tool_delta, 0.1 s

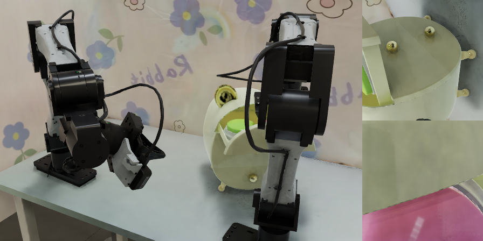R 236 337 776, 3 96 28, 99 0 -12, 85. L -45 336 628, 79 49 37, -51 86 -2, 0. Camera 549, 0 39 92, 100 0 0

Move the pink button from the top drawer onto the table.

R504500500500502499499 L500500500
